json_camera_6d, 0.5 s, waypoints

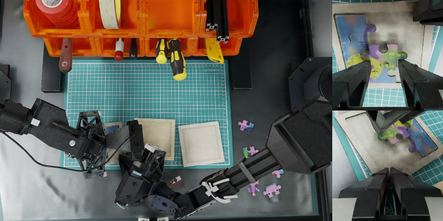R -110 124 759, -70 -41 59, 45 -89 -9, 0. L -172 90 756, -4 15 99, 12 98 -14, 28. Camera 790, 3 -19 -98
{"right": {"position": [-0.110, 0.124, 0.759], "rotation": [-0.562, -0.205, -0.801, 0.446, -0.891, -0.086], "gripper": 0.000}, "left": {"position": [-0.172, 0.090, 0.756], "rotation": [0.993, -0.109, 0.053, 0.116, 0.983, -0.144], "gripper": 0.028}}

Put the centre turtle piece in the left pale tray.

{"right": {"position": [-0.107, 0.127, 0.763], "rotation": [-0.574, -0.203, -0.793, 0.436, -0.896, -0.086], "gripper": 0.000}, "left": {"position": [-0.173, 0.089, 0.762], "rotation": [0.992, -0.104, 0.065, 0.112, 0.984, -0.136], "gripper": 0.024}}
